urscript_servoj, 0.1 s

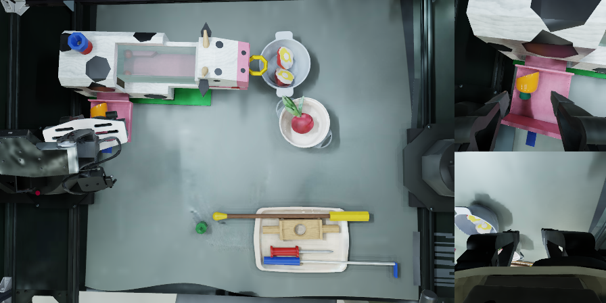R joints -73 32 -22 21 104 23, 364 -269 141, -50 19 -85, -11 -98 -16, 27. L joints 6 -27 52 24 77 82, 108 327 124, 38 20 -90, 13 -98 -16, 54. Camera 9 3 859, 3 5 -100, 0 -100 -5
servoj([-1.2667, 0.5560, -0.3782, 0.3639, 1.8208, 0.3945]) # right
rq_move(145) # right
servoj([0.1003, -0.4769, 0.9083, 0.4183, 1.3386, 1.4229]) # left
rq_move(34) # left

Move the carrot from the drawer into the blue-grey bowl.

servoj([-1.2861, 0.5743, -0.4170, 0.3563, 1.8439, 0.3789]) # right
rq_move(142) # right
rq_move(31) # left
